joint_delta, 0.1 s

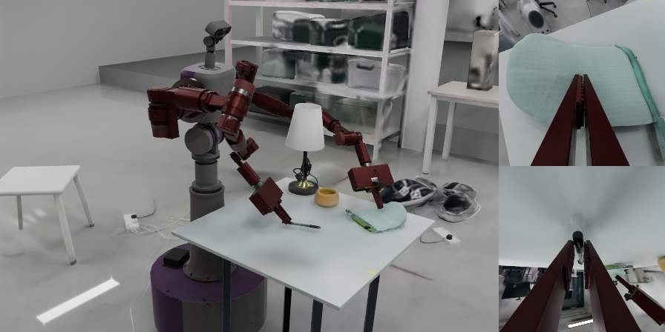R joints 9 68 -37 -122 28 74 -61, 454 -263 35, 67 3 -74, -5 100 0, 10. L joints 11 93 -5 -45 -77 37 5, 765 -52 54, 44 -56 -71, -79 -62 0, 0. Base. Camera 911 -1851 848, -33 88 -34, 93 36 0

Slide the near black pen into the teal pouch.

R590475433550509283393490 B500500500
